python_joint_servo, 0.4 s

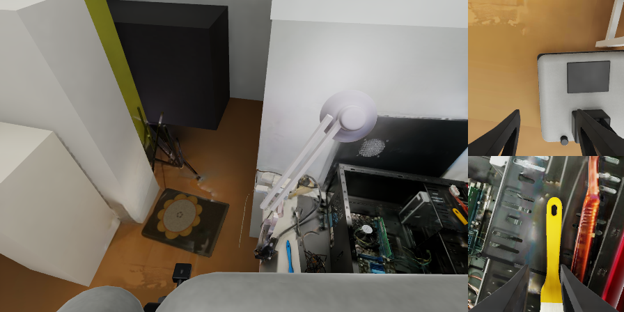R joints 16 65 20 -79 27 36 -45, 379 -612 192, 41 4 -91, 10 -100 0, 29. L joints 59 24 4 -139 5 60 0, 197 198 62, 26 -2 -97, -3 -100 1, 50. Torso joints 708. Base. Camera 66 60 803, 69 1 -72, 1 -100 0
right.servo_j([0.275, 1.141, 0.354, -1.380, 0.465, 0.621, -0.781])
right.gripper.move(0.029)
left.servo_j([1.037, 0.423, 0.073, -2.419, 0.095, 1.051, 0.006])
left.gripper.move(0.050)
torso.move(0.708)
base.move(0.000, 0.000, 0.000)

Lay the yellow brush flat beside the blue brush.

right.servo_j([0.214, 1.102, 0.304, -1.328, 0.430, 0.608, -0.768])
right.gripper.move(0.030)
